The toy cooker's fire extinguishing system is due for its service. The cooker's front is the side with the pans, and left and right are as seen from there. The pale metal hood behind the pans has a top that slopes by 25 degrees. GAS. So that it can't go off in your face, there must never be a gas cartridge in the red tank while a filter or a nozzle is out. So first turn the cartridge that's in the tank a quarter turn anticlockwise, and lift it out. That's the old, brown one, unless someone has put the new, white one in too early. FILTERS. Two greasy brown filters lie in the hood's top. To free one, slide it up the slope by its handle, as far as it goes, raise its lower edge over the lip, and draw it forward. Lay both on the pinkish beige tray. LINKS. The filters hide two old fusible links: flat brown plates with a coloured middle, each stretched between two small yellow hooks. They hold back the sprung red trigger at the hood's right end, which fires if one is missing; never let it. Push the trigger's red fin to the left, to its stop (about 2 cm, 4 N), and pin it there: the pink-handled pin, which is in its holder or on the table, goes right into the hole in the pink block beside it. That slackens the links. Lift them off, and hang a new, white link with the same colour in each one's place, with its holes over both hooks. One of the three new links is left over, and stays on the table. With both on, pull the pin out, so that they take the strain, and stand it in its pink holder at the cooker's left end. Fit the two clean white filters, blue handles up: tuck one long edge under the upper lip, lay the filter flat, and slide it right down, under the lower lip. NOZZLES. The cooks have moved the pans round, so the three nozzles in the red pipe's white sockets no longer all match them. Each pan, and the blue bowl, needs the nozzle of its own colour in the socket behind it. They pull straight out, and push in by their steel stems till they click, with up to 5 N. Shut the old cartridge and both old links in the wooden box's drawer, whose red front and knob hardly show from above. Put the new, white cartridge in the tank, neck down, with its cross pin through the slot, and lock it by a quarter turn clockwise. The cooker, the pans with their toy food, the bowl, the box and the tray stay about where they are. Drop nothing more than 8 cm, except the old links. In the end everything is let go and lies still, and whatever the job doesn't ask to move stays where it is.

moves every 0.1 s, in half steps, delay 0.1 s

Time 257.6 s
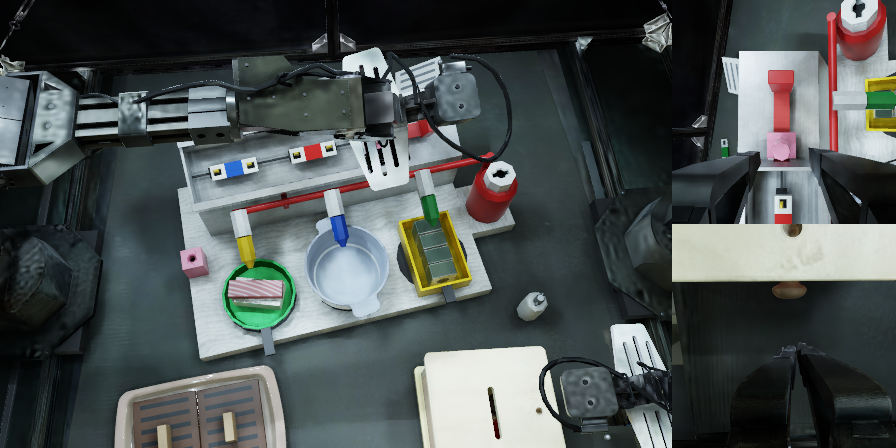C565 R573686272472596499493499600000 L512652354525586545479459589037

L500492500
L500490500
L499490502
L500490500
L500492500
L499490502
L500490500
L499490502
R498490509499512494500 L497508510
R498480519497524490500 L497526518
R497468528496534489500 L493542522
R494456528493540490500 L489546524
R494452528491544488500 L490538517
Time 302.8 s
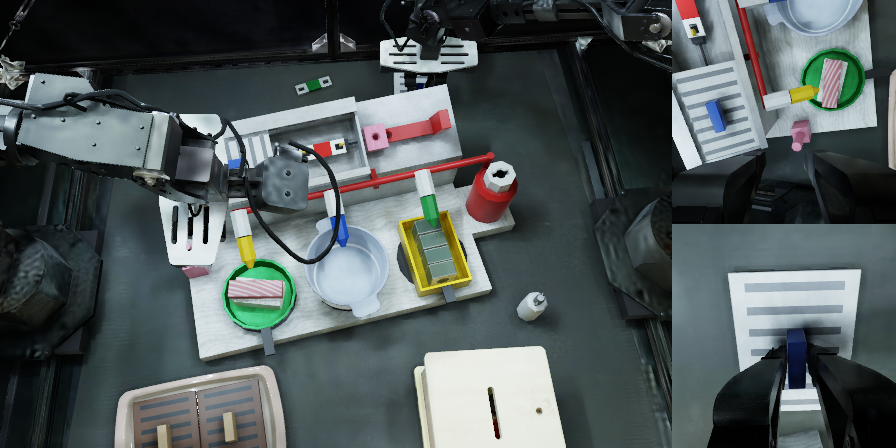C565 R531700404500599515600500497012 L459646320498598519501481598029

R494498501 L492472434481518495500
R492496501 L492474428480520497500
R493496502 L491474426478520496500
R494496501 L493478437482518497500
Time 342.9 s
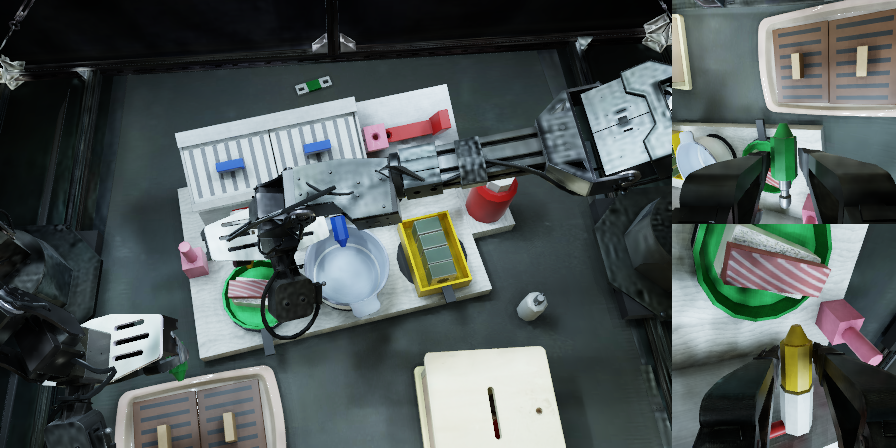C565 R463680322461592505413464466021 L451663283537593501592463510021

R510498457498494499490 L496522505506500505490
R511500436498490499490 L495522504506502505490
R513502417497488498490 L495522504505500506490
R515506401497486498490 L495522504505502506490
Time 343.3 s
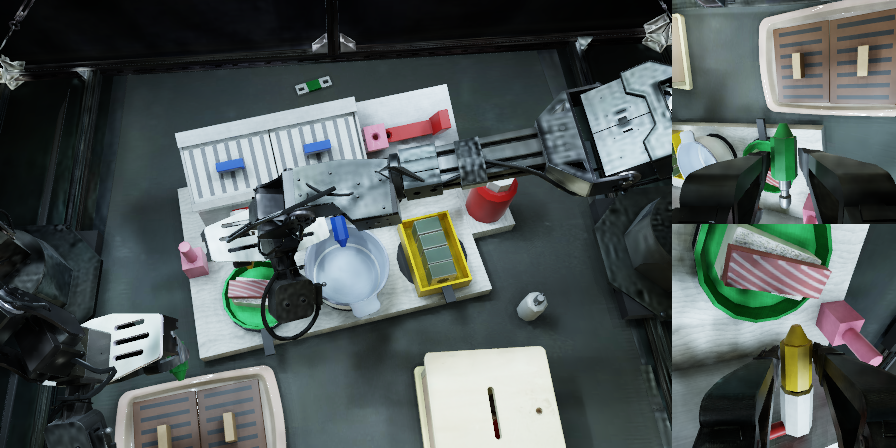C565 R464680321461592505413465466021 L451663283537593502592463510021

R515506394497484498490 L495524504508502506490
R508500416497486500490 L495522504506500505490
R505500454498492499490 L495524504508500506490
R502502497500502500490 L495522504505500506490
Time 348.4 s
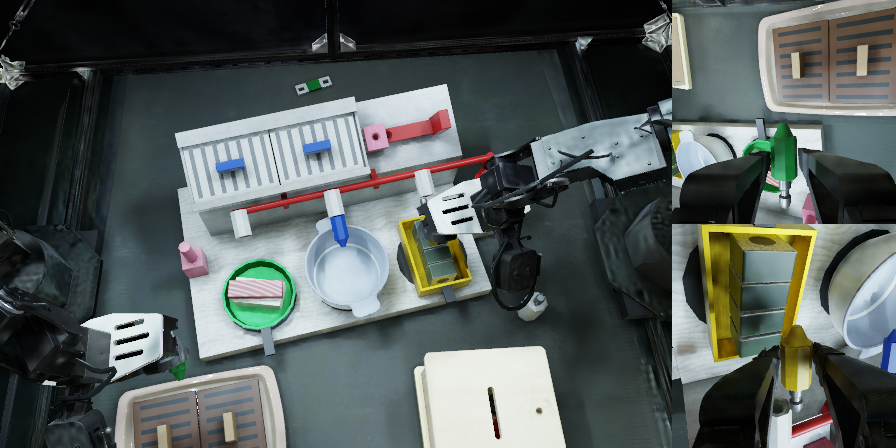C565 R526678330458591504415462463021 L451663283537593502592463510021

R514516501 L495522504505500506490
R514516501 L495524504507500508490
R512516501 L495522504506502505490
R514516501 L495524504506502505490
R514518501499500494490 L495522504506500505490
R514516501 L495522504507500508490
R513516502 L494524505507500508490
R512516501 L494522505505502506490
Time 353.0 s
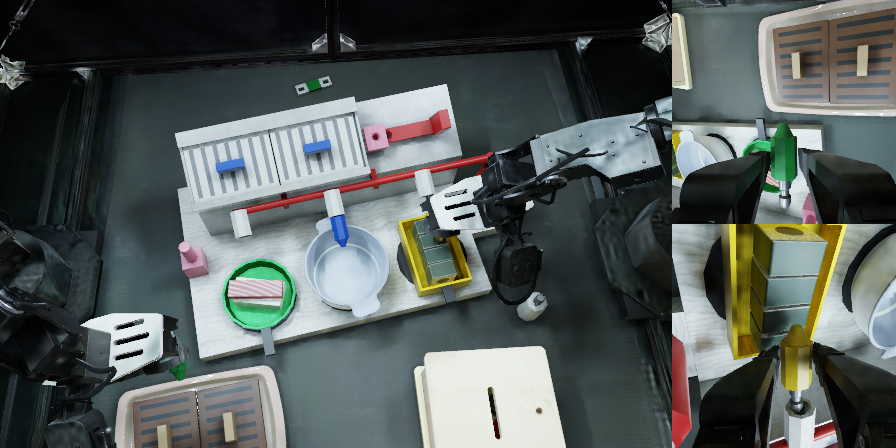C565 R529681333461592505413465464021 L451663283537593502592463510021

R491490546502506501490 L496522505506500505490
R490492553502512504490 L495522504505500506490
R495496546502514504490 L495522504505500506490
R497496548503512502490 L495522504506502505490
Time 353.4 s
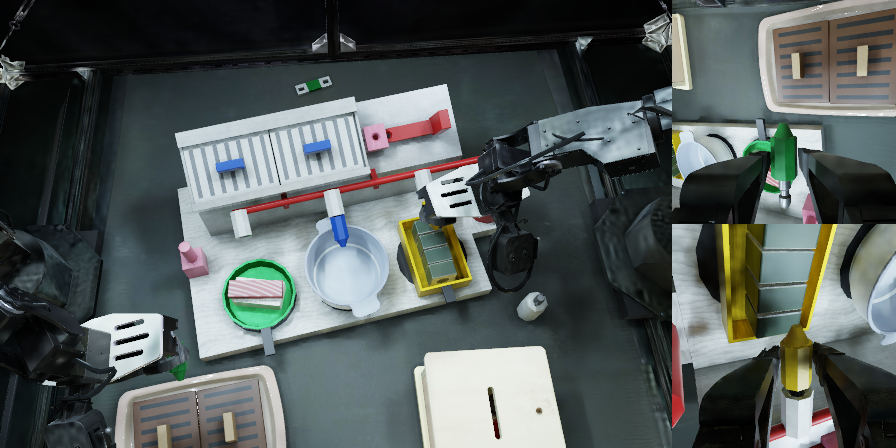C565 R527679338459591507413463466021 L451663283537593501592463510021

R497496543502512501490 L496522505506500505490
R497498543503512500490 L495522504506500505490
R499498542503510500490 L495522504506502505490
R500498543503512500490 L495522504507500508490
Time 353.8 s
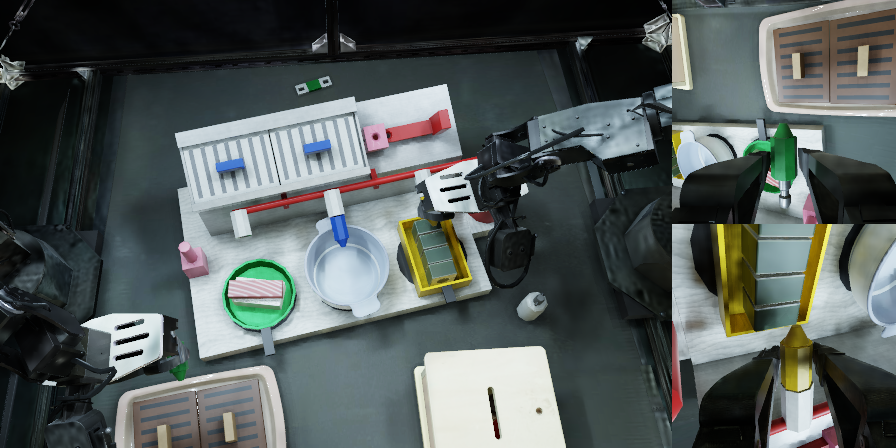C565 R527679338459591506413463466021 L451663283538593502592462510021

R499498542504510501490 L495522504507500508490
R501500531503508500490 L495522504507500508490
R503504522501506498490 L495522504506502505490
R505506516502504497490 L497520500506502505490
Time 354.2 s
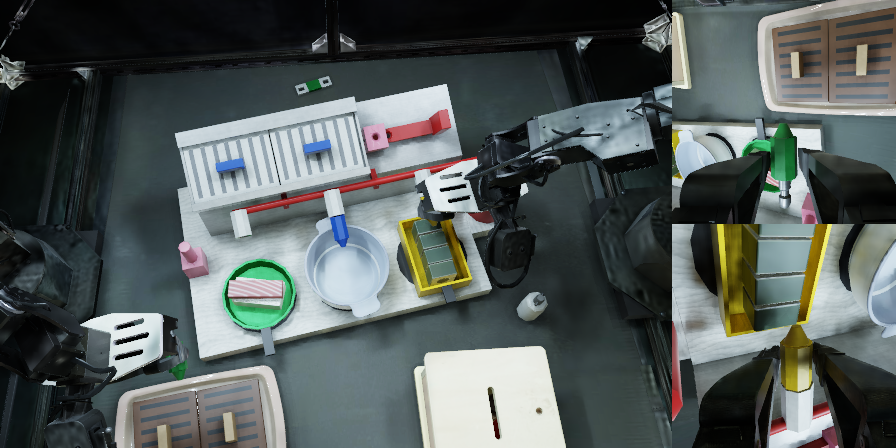C565 R527679338459591506413464466021 L451663283537593502592463510021

R503504512 L496522502506502505490
R504506511501502498490 L495522504505502506490
R505508506 L495522504505502506490
R506510499499500494490 L496522502506500505490
R508510493 L498520503506500505490
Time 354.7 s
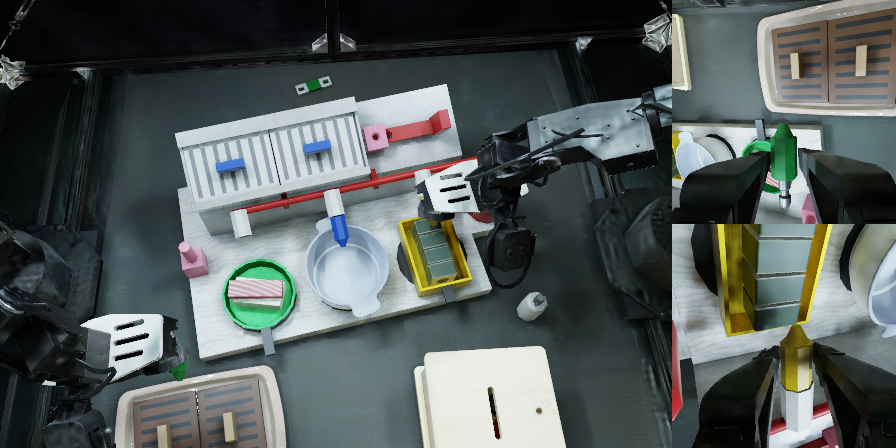C565 R527679338459591507413464466021 L451663283537593502592463510021

R508510493499498494490 L495522504506500505490
R508510493 L495522504505500506490
R508510493 L495522504505500506490
R506510495 L495522504505502506490
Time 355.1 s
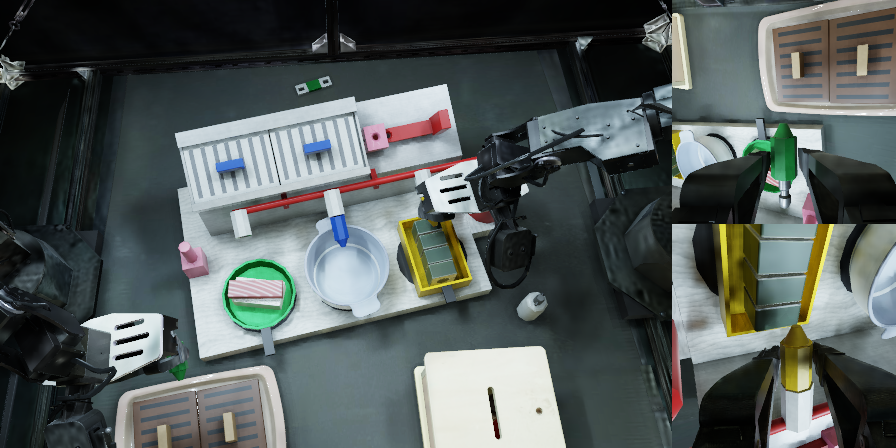C565 R527679337460591507413464465021 L451663283537593502592463510021

R506510495 L496522502506502505490
R506510495 L495522504506500505490
R506510495 L495522504506500505490
R506510495 L495522504505500506490
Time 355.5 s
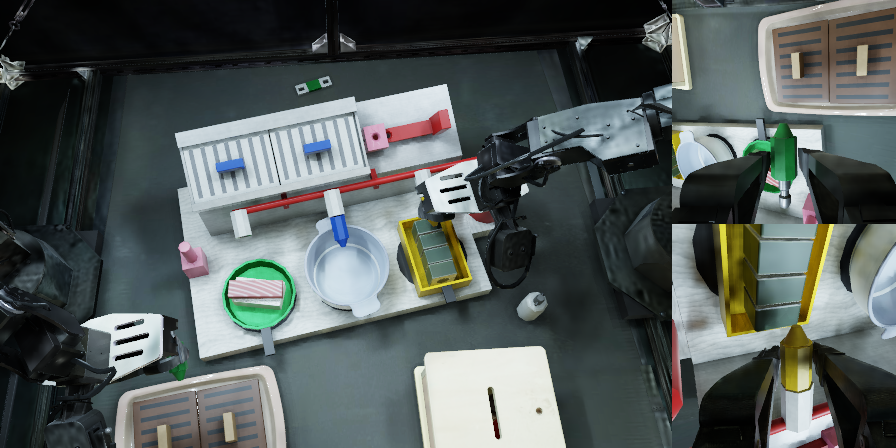C565 R527679337460591507413464465021 L451663283537593502592463510021

R507512498 L495522504505500506490
R507510498 L496522502505500506490
R507508498 L495522504506500505490
R504508498 L495522504506502505490
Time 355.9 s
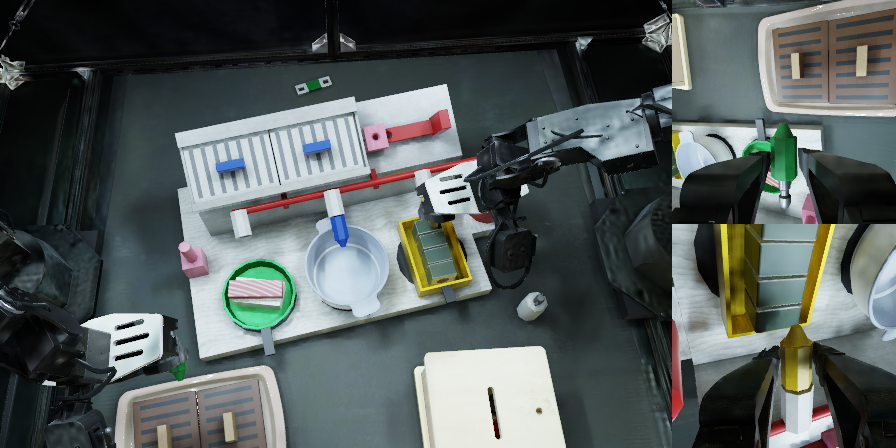C565 R527679337460591507413465465021 L451663283537593502592463510021

R507510498 L495522504506502505490
R507510498 L495522504505500506490
R507508498 L495522504507500508490
R507510498 L494522505508500506490
R507508498 L495522504506502505490
R507508498 L495524504506502505490
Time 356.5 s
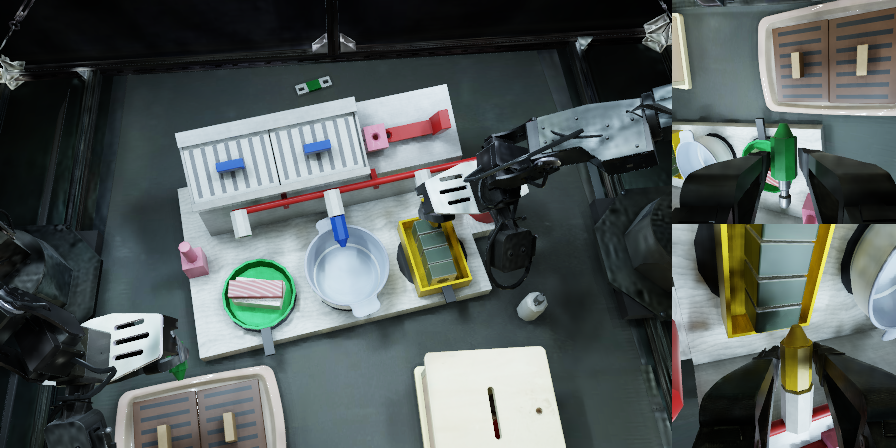C565 R527679337460592507413465465021 L451663283537593502592463510021

R506508499 L495524504505500506490
R507508498 L493522502505500506490
R507508498 L493522502507500508490
R507508498500500497516 L508530519506502505490
R507508498500500497516 L523540535506502505490
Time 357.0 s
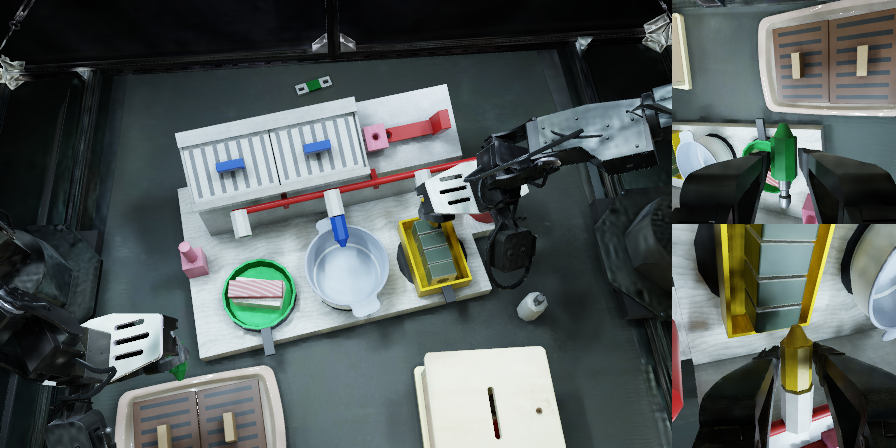C565 R527679337460592507413465465023 L451663283538593501592462510021

R504508498500500497513 L536552555507502508490
R502508497 L539560565507500508490
R501506498 L534556558505500506490
R506492499 L530558560504500508490
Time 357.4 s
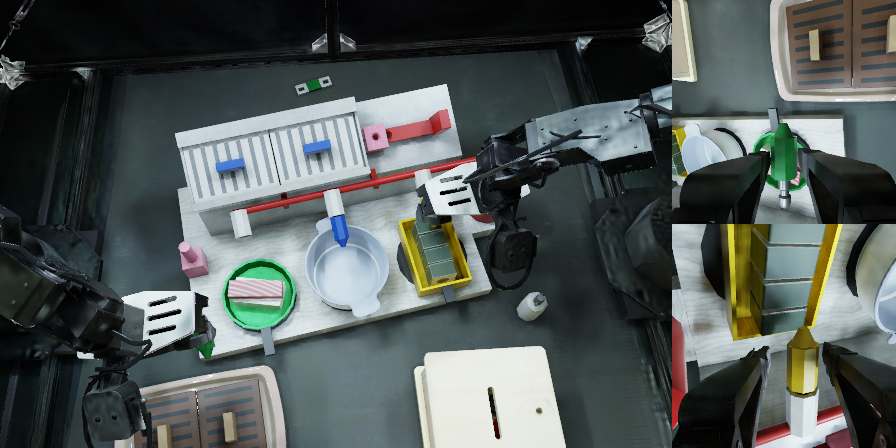C565 R528680337462592506412466466036 L459667293539592502592461508021

R510482497 L530558563504502508490
R510474497 L527558563503500510490
R508470496 L520554560503500510490
R507472498 L511548548503500510490
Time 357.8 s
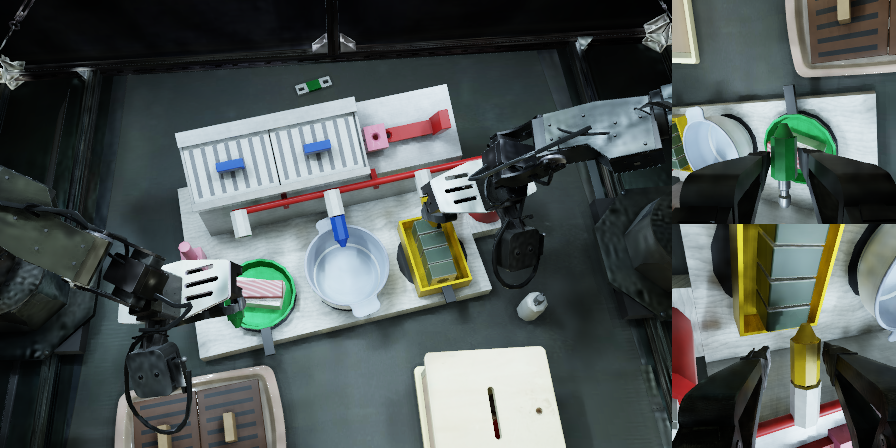C565 R531677337463593506412467466036 L467672304539592502592460506021

R503474500 L506544542503500510490
R501478498 L502542534503500510490
R498480499 L498540529503500510490
R496484499 L494536518500500510490
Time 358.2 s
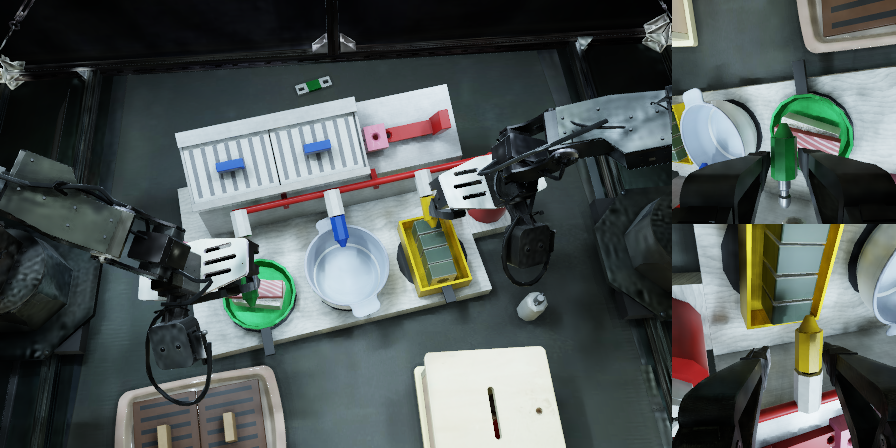C565 R532675337464593506412468466036 L469674309539592502592460506021

R492488497 L491534516500500510490
R491488498 L490534517501500508490
R488488499501498506500 L488534519501500508490
R490490500 L487534518502500511490
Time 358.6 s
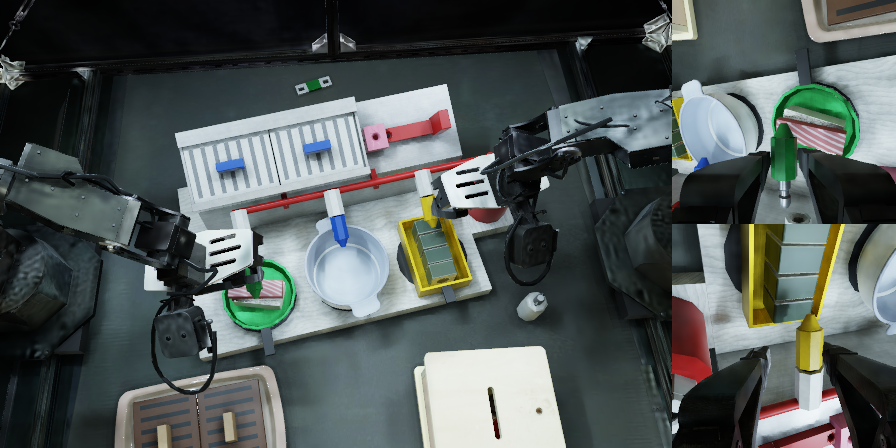C565 R533674337464593506411468466036 L469674312540592502592460505021

R490490500 L485534519502500511490
R490490500 L486534515502500511490
R490488500 L487532508500500510490
R490488500 L488530503500500510490
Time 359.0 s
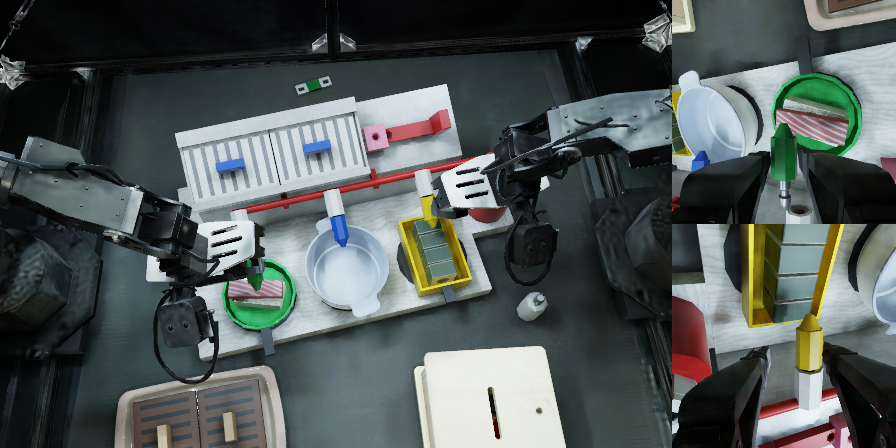C565 R533674337464593506411468467036 L470675314539592502592460505021

R490490500 L486530502501500508490
R490490500 L486530502503500510490
R490490500 L486530502503500510490
R490490500 L484530501500500510490
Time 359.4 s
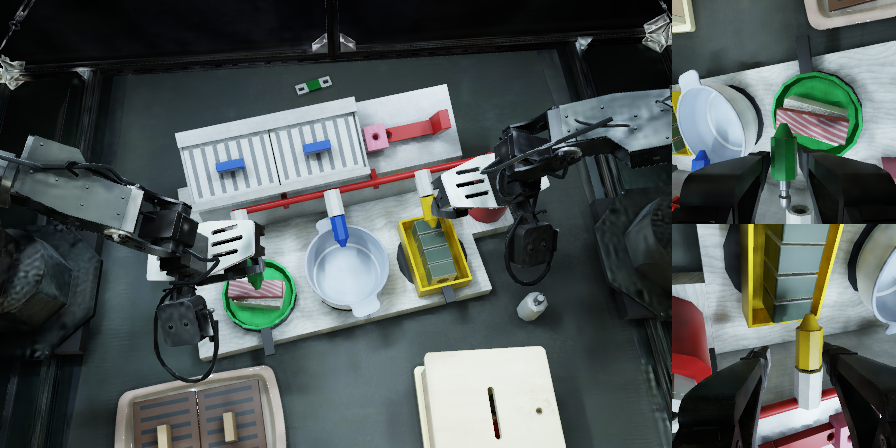C565 R533674337464593506411468466036 L470675314540592502592460505021

R492490501 L486530499500500510490
R490490500 L486530499500500510490
R490490500 L486530502501500508490
R490490500 L486530502500500510490
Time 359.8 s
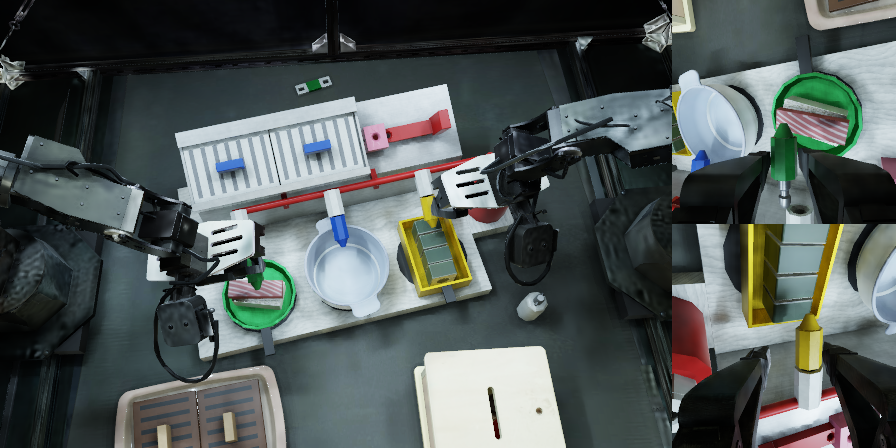C565 R533674336464593506411468467036 L470675314540592502592460505021

R490490500 L486530502502500511490
R490490500 L486528502503500510490
R490490500 L486528502501500508490
R490490500 L489528502501500508490
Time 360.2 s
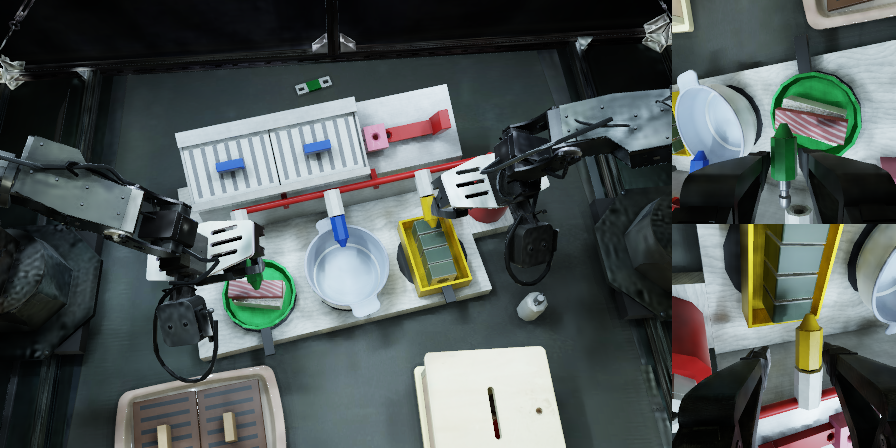C565 R533674336464593506411468467036 L469675314539592502592460505021

R490490500 L487528500500498510490
R490490500 L487528500500498510490
R490490500 L484534501500498513490
R490490500 L483538500500498513490
R490490500 L483540500502498514490
R490490500 L480542500501498516490
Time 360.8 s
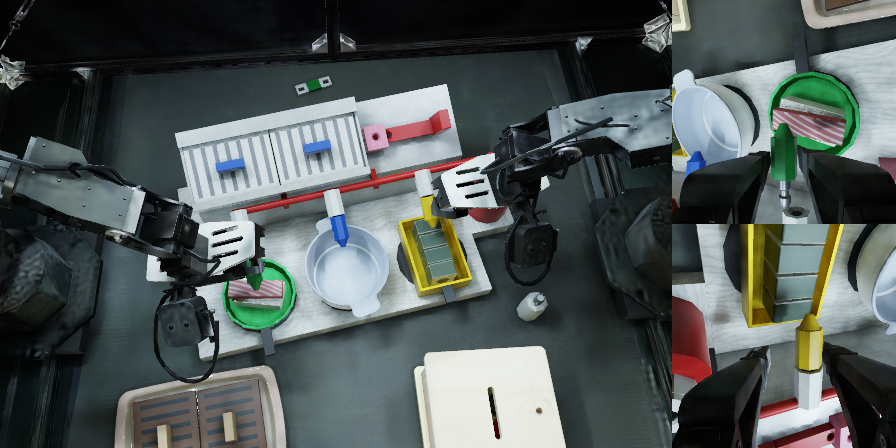C565 R533674336464593506411468467036 L469676314538592502592462506021

R490490500 L480546500501500516490
R490490500 L480544497501500516490
R490490500 L481538498502500514490
R490488500 L484534498502502511490
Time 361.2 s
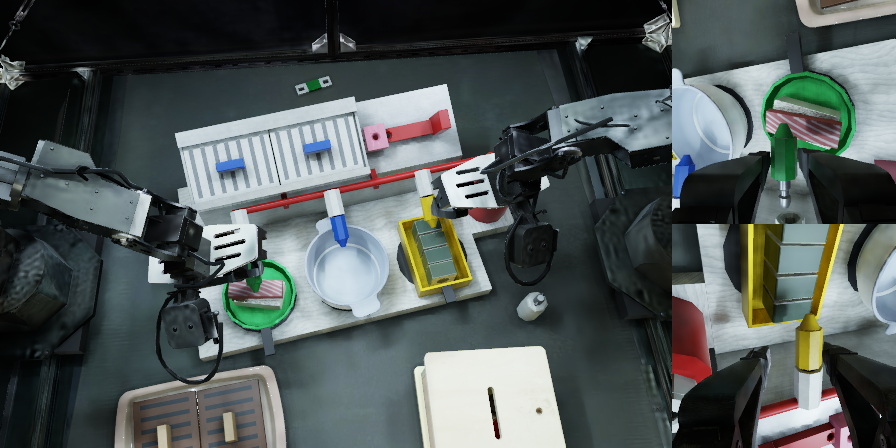C565 R533674336464593506411468467036 L468678314536593503593464506021

R490490500 L483532500502500511490
R492490501 L484530498500500510490
R490490500 L484530498502500511490
R490490500 L483530500502500511490
R490490500 L484528498500500510490
R492490501 L484530498500500510490
R490488500501498506500 L484530498502500511490
R493492500 L486530499502502511490
R491492498 L484530498500502510490
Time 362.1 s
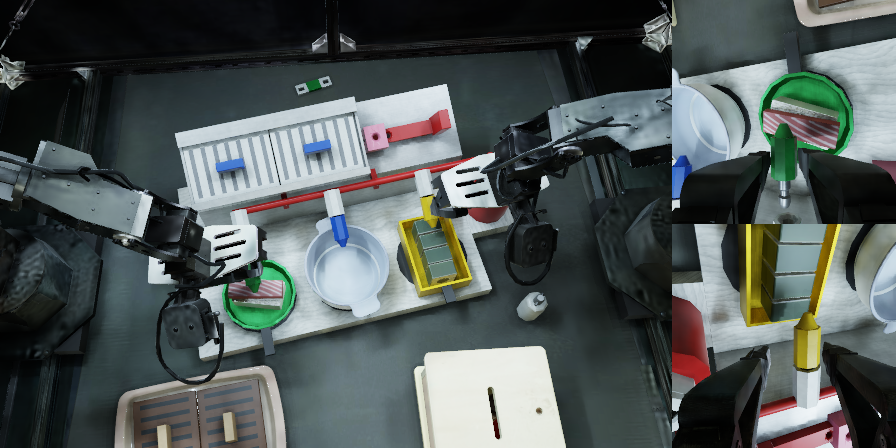C565 R532674336463593506412467466036 L468679314535594503594465506021

R493492500 L486528499501500508490
R493494500 L486528499501500508490
R494494501 L486528499500500510490
R493494500 L484528498500500510490
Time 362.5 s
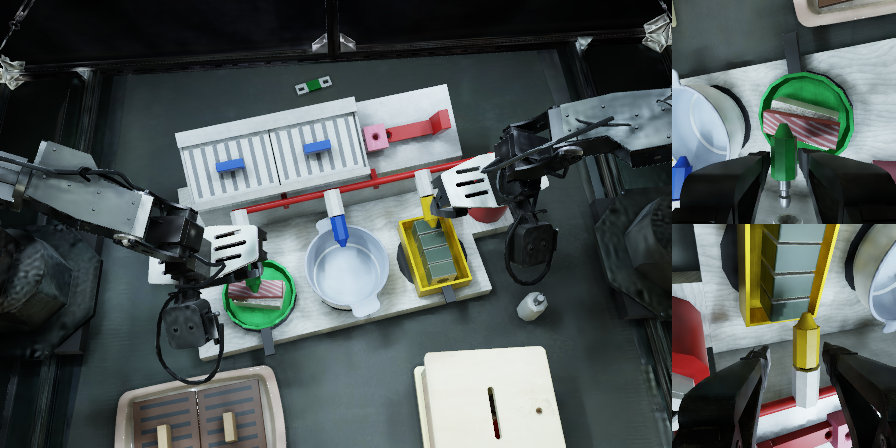C565 R532674336463593506412467466036 L468679314535594502593465506021

R493492500 L483528500502500511490
R494494501 L483530500502500511490
R494496501 L484530498502502511490
R494494501 L487528498501500508490
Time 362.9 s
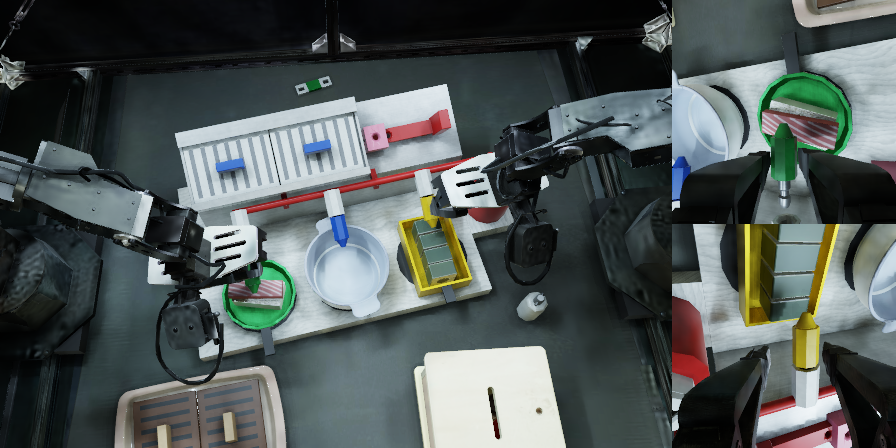C565 R532674336463593506412467466036 L468679314535594502593465506021

R494496501 L486528499501500508490
R494496501 L486528499500500510490
R493494500 L486528499502502511490
R494494501 L486528499501500508490
R494496501 L486528499501500508490
R493494500 L486528499500500510490
R494496501 L483528500502500511490
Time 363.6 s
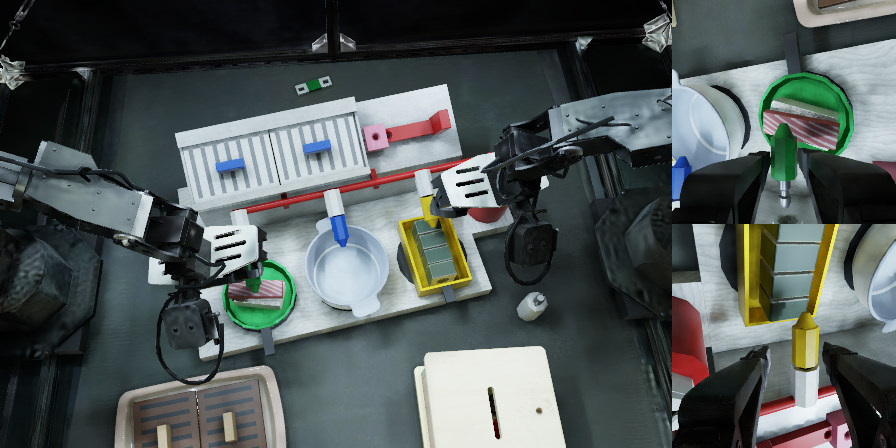C565 R532674336463593506412467466036 L468679314535594502593465506021

R494496501 L486528499503500510490
R494496501 L486528499501502508490
R496496499 L486528499501500508490
R494496501 L486528499500500510490
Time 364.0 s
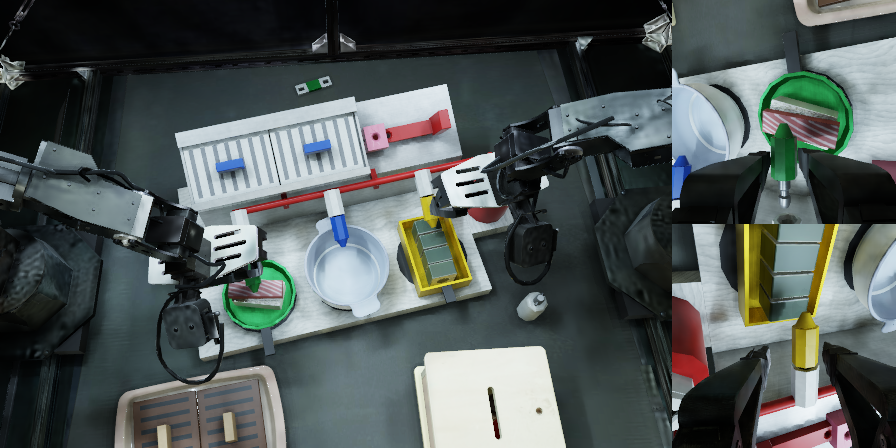C565 R532674336463593506412467466036 L468679314535594503593465506021

R494494501 L486528499502502511490
R493494500 L483528500502500511490
R494496501 L486528499501500508490
R494496501 L487526498501502508490
R493494500 L487528498501500508490
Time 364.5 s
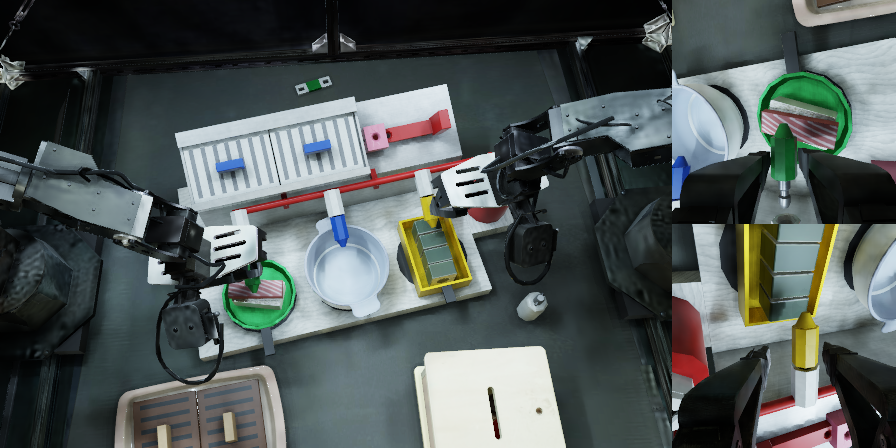C565 R532674336463593506412467466036 L468679314535594503593465506021

R494496501 L486528499500502510490
R494496501 L486526499500500510490
R494496501 L486528499501500508490
R494496501 L486528499503500510490
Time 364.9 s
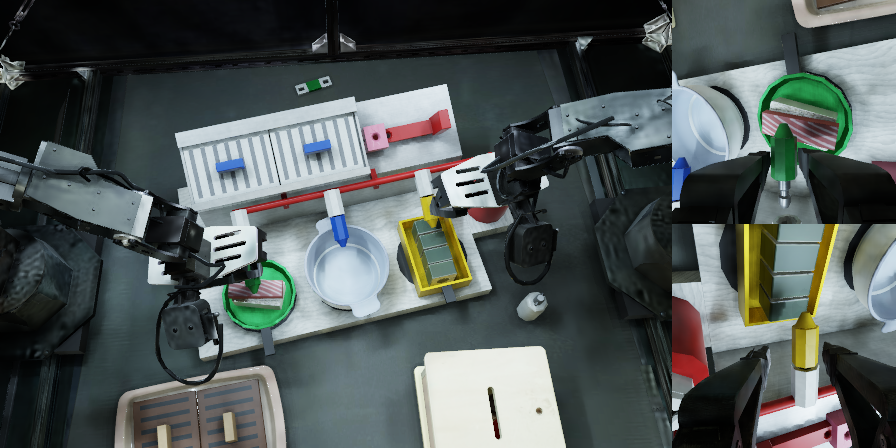C565 R532674336463593506412467466036 L468679314535594502594465506021

R494496501 L486528499500500510490
R494494501 L486526499500500510490
R497496500 L486526499500500510490
L486522499504500508490
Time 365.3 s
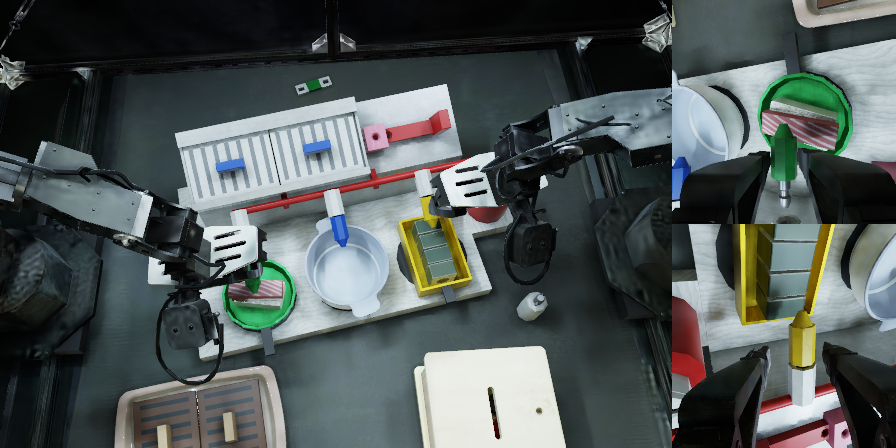C565 R531673336462592506412466466036 L468679314535594502594465506021

L486518499507500508490
L486518499504500508490
L485518496502502507490
L487520498501502508490
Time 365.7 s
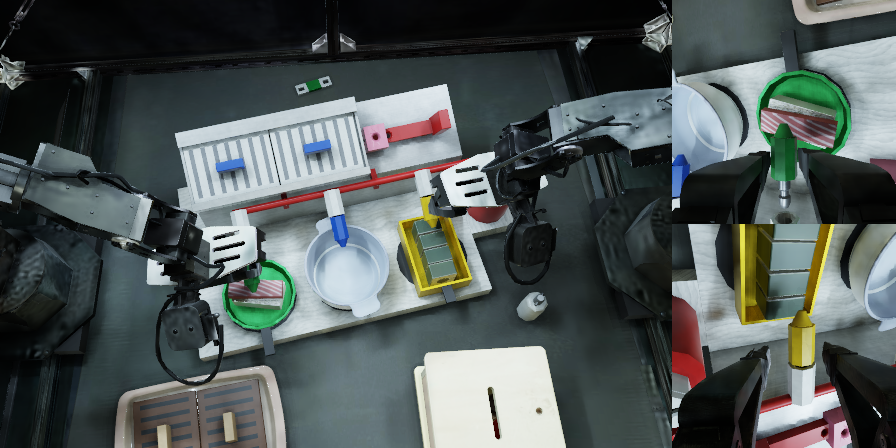C565 R531673336462592506412466466036 L468678315535594504594465506021

L487522498501502508490
L487524498501502508490
L488522496502502507490
L488522499501500508490
L488522496500502507490
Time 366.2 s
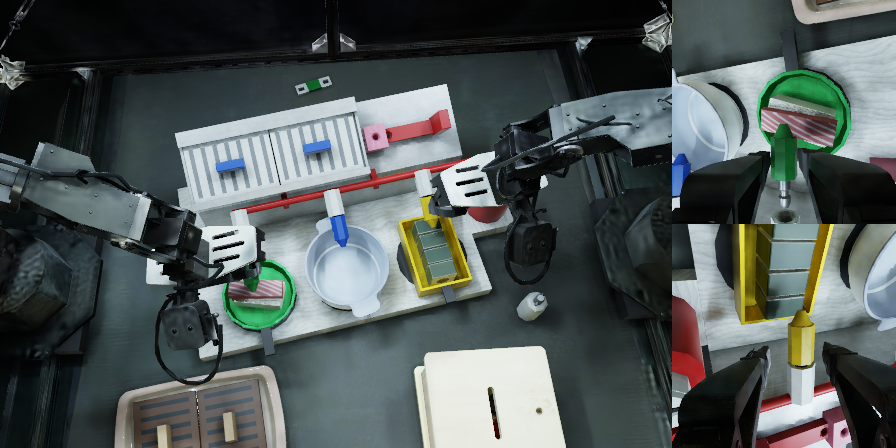C565 R531673336462592506412466466036 L468678315535594504594465506021

L488522496500502507490
L488522499501500508490
L488522499502500507490
L487522498502500507490
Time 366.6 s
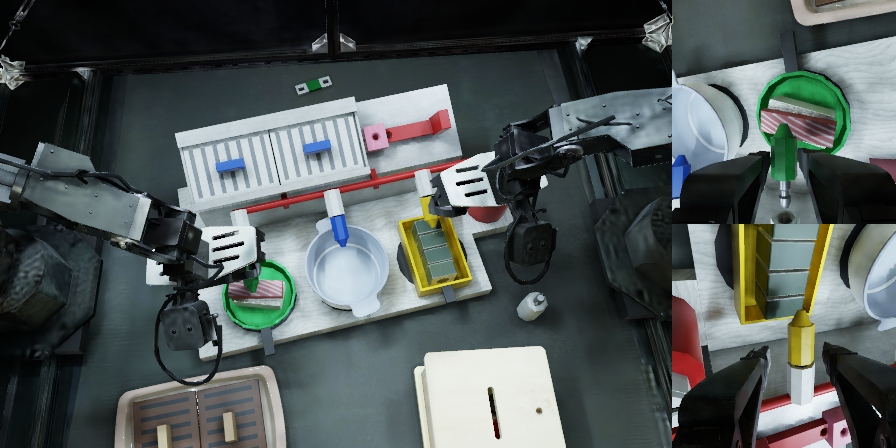C565 R531673336462592506412466466036 L468678315534594504594465506021

L488522496501500508490
L488522496500502507490
L487524498501502508490
L488522499501500508490
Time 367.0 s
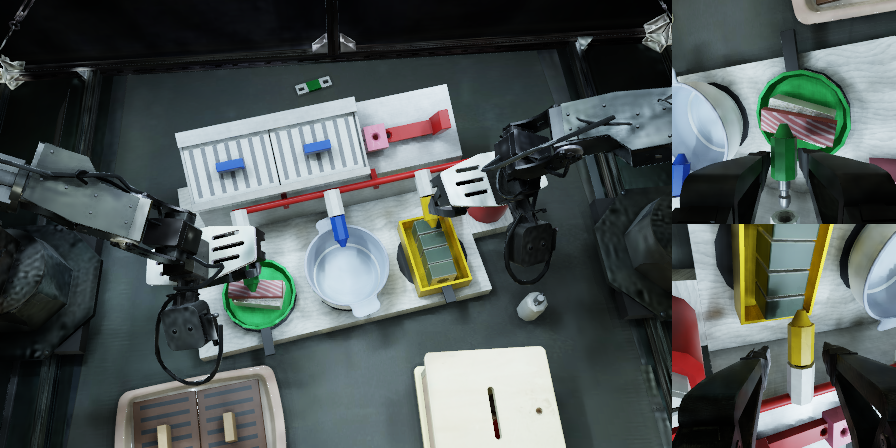C565 R531673336462592506412466466036 L468678315535594504594465506021

L488522499501502508490
L488522499501502508490
L488522499501500508490
R507492498496496492500 L490524507502496507490
R515482494492490487500 L490524517501494506490
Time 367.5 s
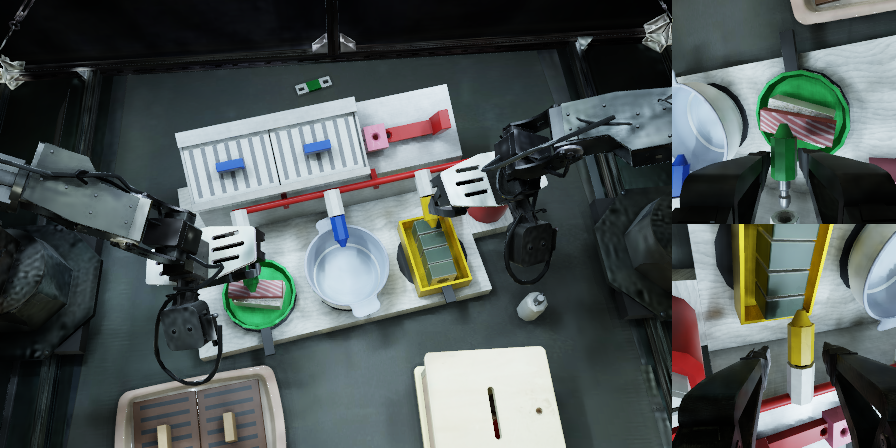C565 R532672336463593504413467463036 L468678315535594505593465506021

R528480483484486478500 L489524524501492506490
R538482476479484474500 L487524530500490507490
R544488468477484470517 L483520522501496508490
R547492465476484469517 L482516511501502508490
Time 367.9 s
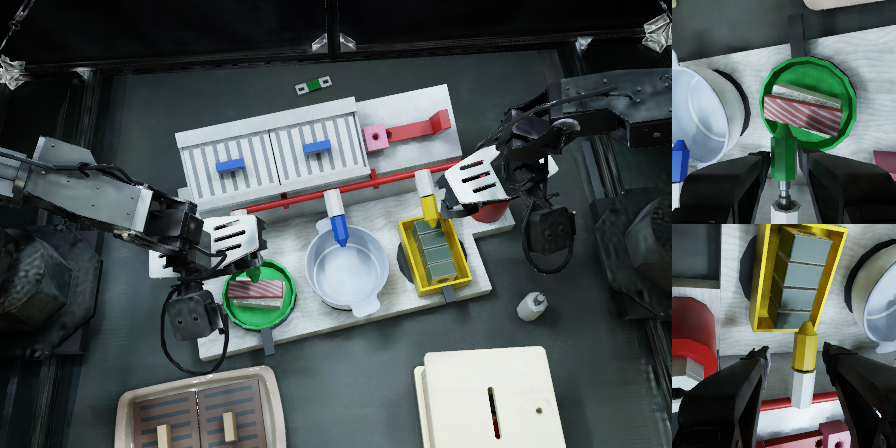C565 R537669332476597493413475457043 L468678318535593505593464510021

R547498461476482469509 L482512514501502508490
R547504461477482467500 L485512514501500508490
R547510461475482466500 L482514527501496508490
R547512458475480466500 L483514535502496507490
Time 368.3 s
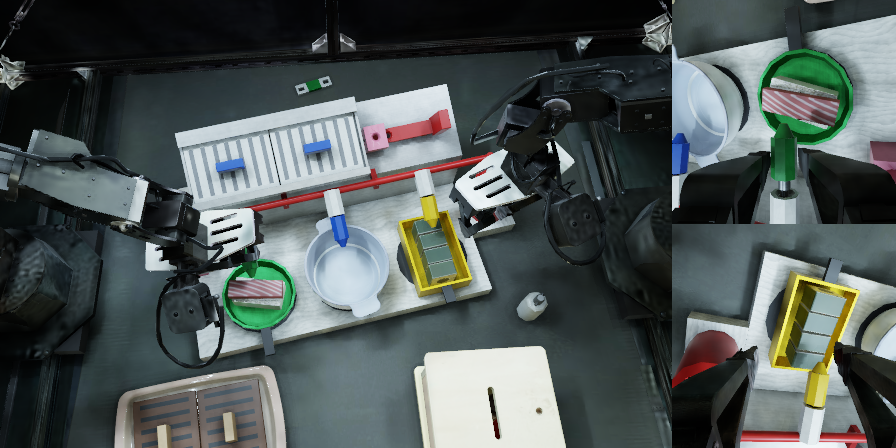C565 R545669325496597478415485449052 L467677320535594506593465509021

R546512459477480467500 L484516538502494507490
R546514459477482467500 L484518538502492507490
R547516458475480466500 L485518536502490507490
R547516458475480466500 L485518544504488508490
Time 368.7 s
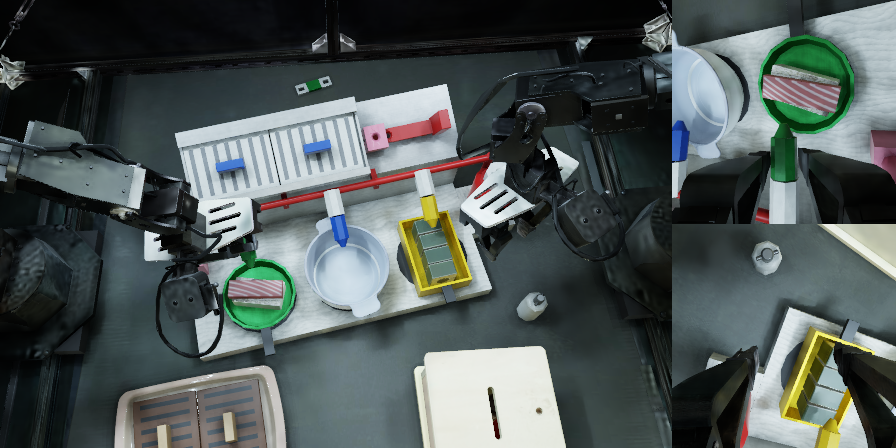C565 R553671318517592465420492441052 L466676323535594506593465510021

R545520457477478465500 L484518541504490508490
R545520457478478466500 L486518542504490508490
R543524460477478467500 L484518541504490508490
R539524465477482470500 L484518541504488508490
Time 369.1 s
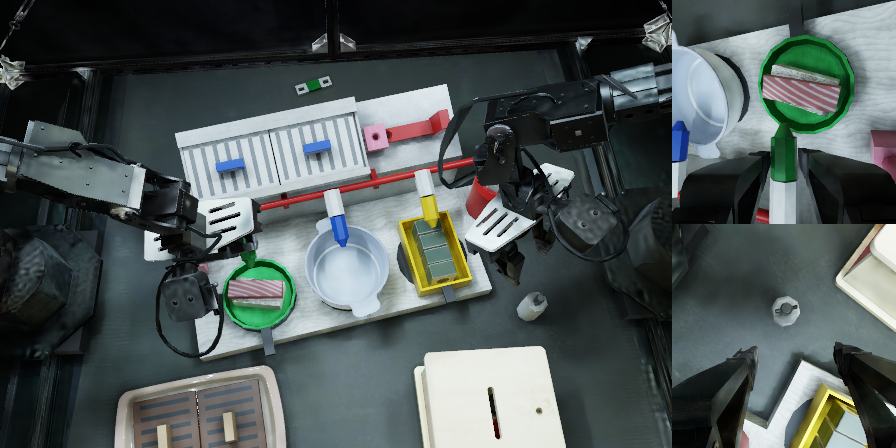C565 R560675311540581457429498430052 L466676323535594506593465510021

R531520473484486475500 L484518541504488508490
R527518478487488478500 L486518532502492507490
R523518483489488482500 L486520525502494507490
R521516486489490484500 L488520519502496507490
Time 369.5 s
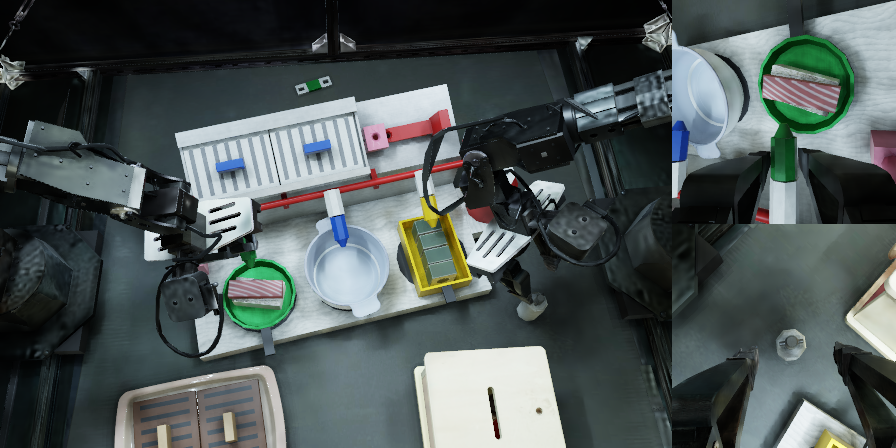C565 R563678308551573454433500426052 L466676323535594506593465510021

R518514486491492486500 L486522515501496508490
R514510488492494487500 L489520512501498508490
R512508491493494490500 L488522506501500508490
R510510493493494490500 L487522500501500508490
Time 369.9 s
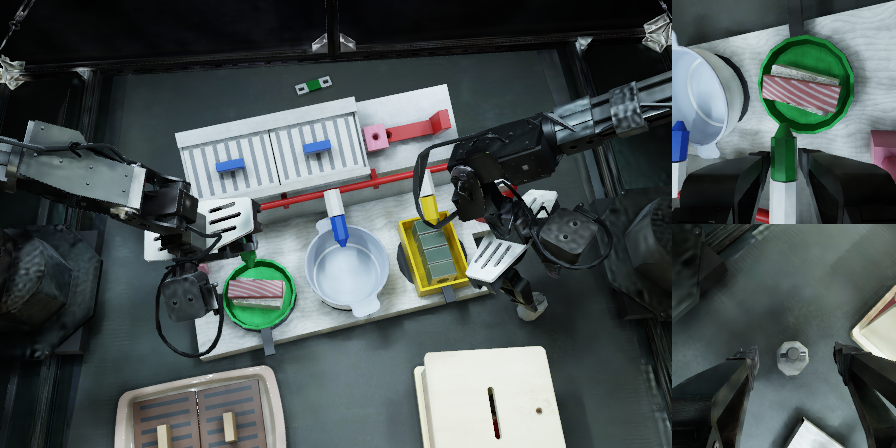C565 R565680307556569454436500423052 L466676323535594506593465509021

R511510496493494490500 L488522496501502508490
R511506496494496491500 L490522497500502507490
R509502494498498493500 L488522496500502507490
R509500494498500493500 L490522497500500507490
